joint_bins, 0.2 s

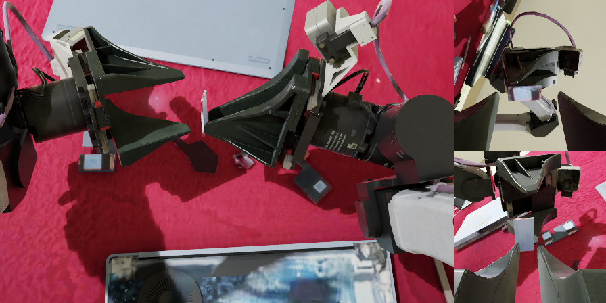R joints 12 125 56 85 -62 45, 404 34 135, 25 96 13, 86 -15 -50, 19. L joints 5 117 63 25 73 -89, 422 82 138, 33 -93 -14, 48 4 88, 65. Camera 158 12 702, 35 2 -94, 1 -100 -2

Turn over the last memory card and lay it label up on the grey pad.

128 128 128 128 128 128 17 128 128 127 129 128 128 193
